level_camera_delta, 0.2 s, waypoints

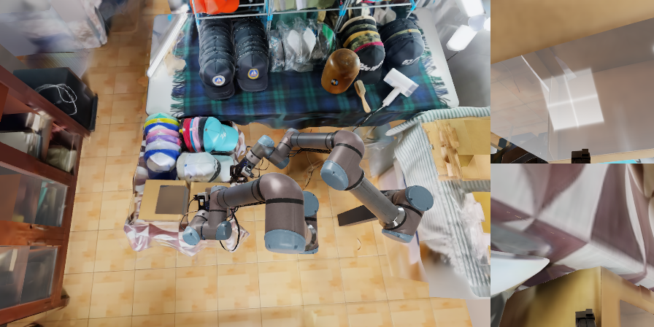R -85 1405 346, -63 51 -59, 68 0 -73, 0. L -139 1324 268, 28 64 71, -93 1 36, 0. Camera 1456, 0 95 31, 100 0 0

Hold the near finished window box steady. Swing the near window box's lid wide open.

R500500498500500500500 L500503500
